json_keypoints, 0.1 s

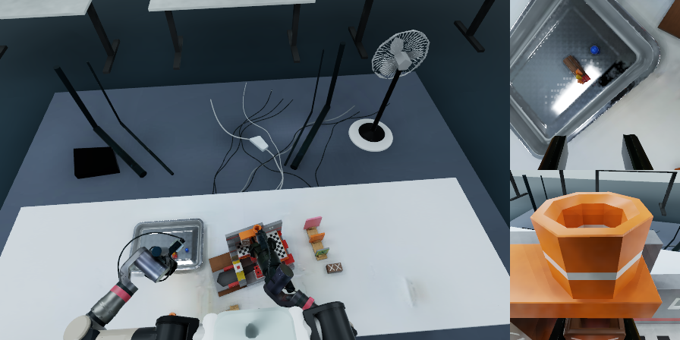R 422 -47 150, 90 25 -37, 26 -96 0, 36. L 346 344 169, 35 0 -94, -66 -71 -25, 46. Camera -96 -14 1426, 57 -3 -82, -8 -100 -2
{"right": {"points": [314.8, -76.1, 194.2, 414.8, -19.6, 149.8, 429.6, -73.5, 149.6]}, "left": {"points": [304.2, 343.8, 281.2, 324.3, 321.0, 160.5, 367.6, 367.4, 176.8]}}

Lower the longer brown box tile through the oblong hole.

{"right": {"points": [314.8, -76.0, 189.4, 419.6, -36.9, 144.7, 424.8, -56.2, 144.6]}, "left": {"points": [304.1, 343.8, 281.3, 324.0, 320.9, 160.6, 367.6, 367.7, 177.0]}}
